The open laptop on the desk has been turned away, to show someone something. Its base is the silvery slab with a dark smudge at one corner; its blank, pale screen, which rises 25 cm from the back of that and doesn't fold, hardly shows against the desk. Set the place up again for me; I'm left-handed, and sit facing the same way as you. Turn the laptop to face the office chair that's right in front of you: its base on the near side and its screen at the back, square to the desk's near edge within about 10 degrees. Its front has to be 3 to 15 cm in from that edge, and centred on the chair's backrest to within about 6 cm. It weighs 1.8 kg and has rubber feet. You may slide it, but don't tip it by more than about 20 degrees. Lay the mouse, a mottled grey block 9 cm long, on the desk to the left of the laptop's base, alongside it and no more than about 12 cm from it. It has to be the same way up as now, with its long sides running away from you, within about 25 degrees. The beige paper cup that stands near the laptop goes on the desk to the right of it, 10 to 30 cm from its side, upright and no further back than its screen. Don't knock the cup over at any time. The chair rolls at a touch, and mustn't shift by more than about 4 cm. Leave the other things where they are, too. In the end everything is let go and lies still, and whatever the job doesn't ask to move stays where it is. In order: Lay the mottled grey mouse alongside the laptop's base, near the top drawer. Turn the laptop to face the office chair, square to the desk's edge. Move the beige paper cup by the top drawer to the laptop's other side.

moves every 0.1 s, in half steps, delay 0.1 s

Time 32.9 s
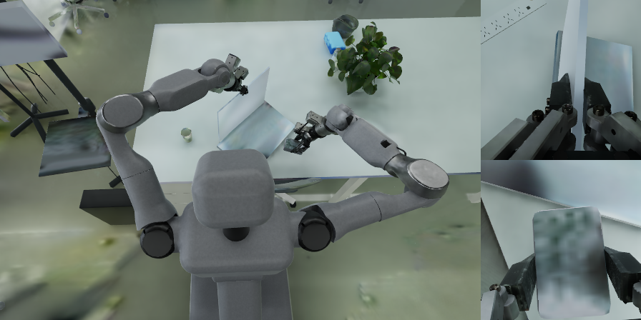C563 R559771406459590512527500596060e631679319 L506730452538581545580495441009e414647357

L507488507500508498493
L507488509500506496493e519482494
L509490507502508496493e523478491
L511488505502508498493
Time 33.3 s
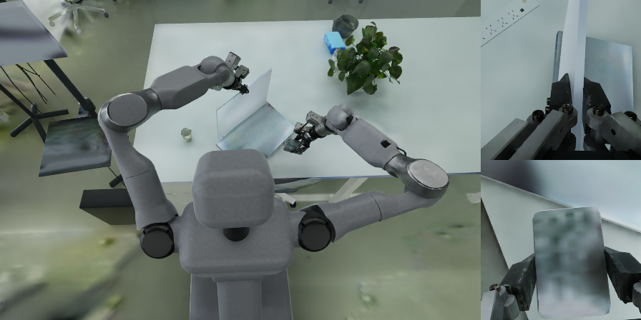C563 R559771406459590512527500596060e631679319 L507729453541581542576495436009e417645357

L509490505500508498493
L507490505500508498493
L507490505500508498493e520486496
L507490505e519484494
